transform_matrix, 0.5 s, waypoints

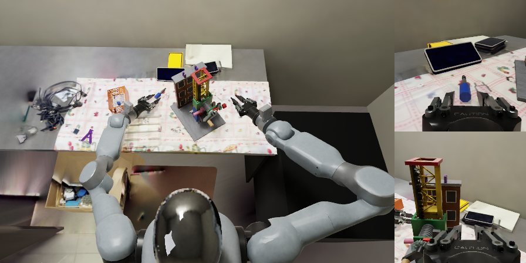R 622 -201 256, 81 46 -36, 50 -86 2, 24. L 791 201 15, 74 -57 -35, -61 -79 0, 43. Camera -1 -19 1221, 43 -1 -90, -2 -100 0
right matrix: 0.303 0.502 0.810 0.622 0.199 -0.865 0.461 -0.201 0.932 0.022 -0.362 0.256; gripper: 0.024
left matrix: 0.280 -0.611 0.740 0.791 -0.212 -0.791 -0.573 0.201 0.936 0.004 -0.352 0.015; gripper: 0.043

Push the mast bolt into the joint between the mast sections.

right matrix: 0.287 0.531 0.797 0.632 0.200 -0.847 0.492 -0.202 0.937 0.018 -0.349 0.248; gripper: 0.025
left matrix: 0.280 -0.611 0.740 0.789 -0.212 -0.791 -0.573 0.202 0.936 0.004 -0.352 0.022; gripper: 0.000
